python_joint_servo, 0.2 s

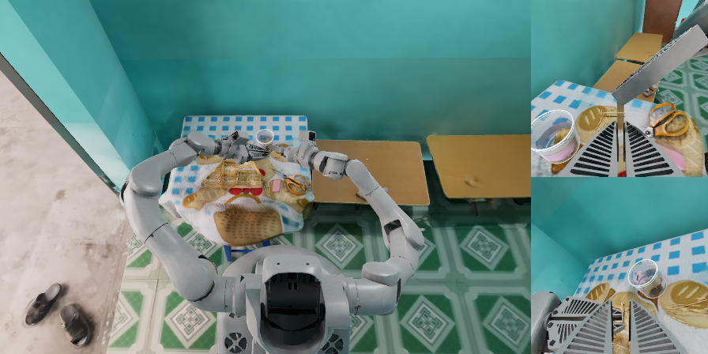R joints -10 -40 -36 -108 116 -39 -43, 639 42 405, 59 62 -52, 29 -76 -58, 23. L joints -63 46 146 -82 -88 -9 -39, 632 78 365, 29 -76 -58, -94 -35 -1, 8. Camera -154 41 1502, 51 3 -86, 2 -100 -2
right.servo_j([-0.180, -0.697, -0.627, -1.890, 2.023, -0.687, -0.744])
right.gripper.move(0.023)
left.servo_j([-1.098, 0.797, 2.551, -1.440, -1.544, -0.161, -0.677])
left.gripper.move(0.008)

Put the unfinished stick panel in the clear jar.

right.servo_j([-0.180, -0.699, -0.628, -1.884, 2.018, -0.688, -0.734])
right.gripper.move(0.016)
left.gripper.move(0.003)
